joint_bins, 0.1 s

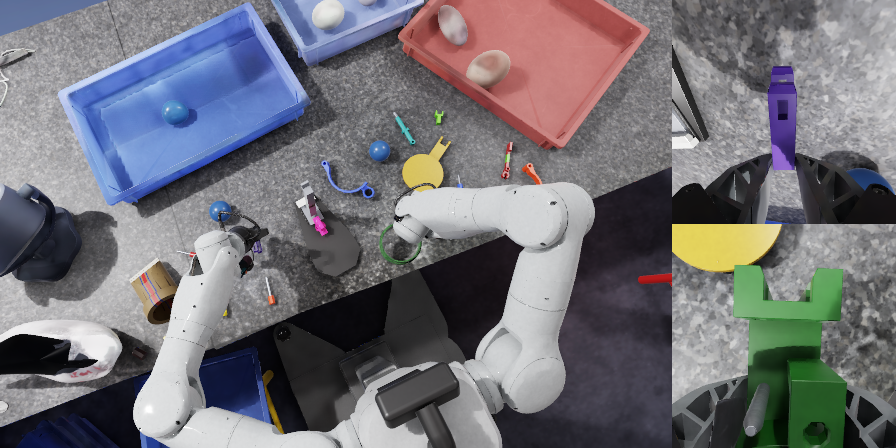R joints 38 -65 -73 -113 -144 -22 -35, 371 -247 71, 11 -23 -97, -87 -50 2, 44. L joints 11 -40 4 -85 57 -43 -28, 538 174 78, 35 -28 -89, 18 96 -23, 14. Camera 191 77 1257, 22 -10 -97, -41 -91 0

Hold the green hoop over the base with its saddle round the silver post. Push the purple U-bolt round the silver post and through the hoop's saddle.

128 126 129 128 126 131 127 0 126 127 131 132 126 128 134 0
